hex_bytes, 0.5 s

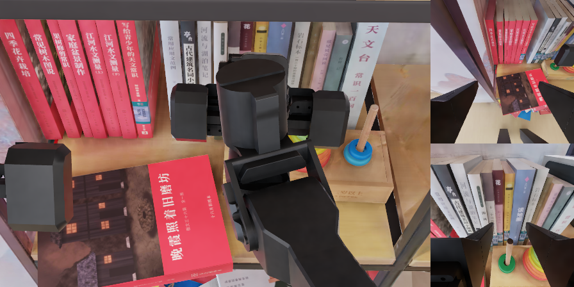R 51 478 427, 7 35 93, 100 0 -7, 47. L -199 381 256, 1 66 75, 100 2 -3, 86. Camera 650, 0 81 58, 100 0 0

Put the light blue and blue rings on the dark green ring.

7F3D3A8457DD7F88356F6800800800800800800000
